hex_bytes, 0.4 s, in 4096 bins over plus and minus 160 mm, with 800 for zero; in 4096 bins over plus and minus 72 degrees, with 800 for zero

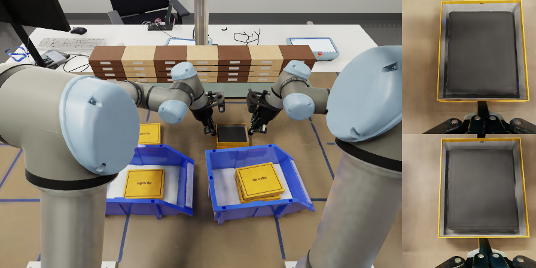R 199 717 576, -33 94 -5, 0 5 100, 0. L 51 720 576, 35 93 -5, 1 -6 -100, 0. Camera 759, 0 78 62, 100 0 0

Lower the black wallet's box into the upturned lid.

7AD8077EE8007FA800FFE7B38057F98007FD7FFFFE
